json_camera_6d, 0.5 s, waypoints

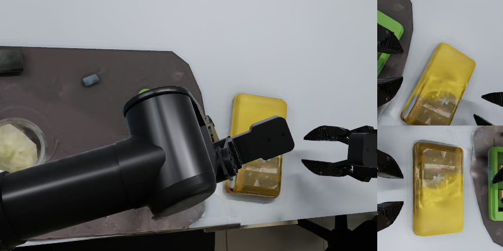R 233 47 888, -60 -1 80, 10 -99 6, 36. L 40 26 821, 13 -14 98, 36 93 8, 36. Camera 858, 27 -3 -96
{"right": {"position": [0.233, 0.047, 0.888], "rotation": [-0.791, -0.118, -0.600, 0.101, -0.993, 0.063], "gripper": 0.036}, "left": {"position": [0.040, 0.026, 0.821], "rotation": [0.923, -0.345, -0.170, 0.362, 0.928, 0.084], "gripper": 0.036}}

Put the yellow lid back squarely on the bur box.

{"right": {"position": [0.233, 0.047, 0.888], "rotation": [-0.791, -0.117, -0.601, 0.100, -0.993, 0.062], "gripper": 0.037}, "left": {"position": [0.055, 0.024, 0.832], "rotation": [0.986, -0.103, -0.129, 0.105, 0.994, 0.014], "gripper": 0.040}}
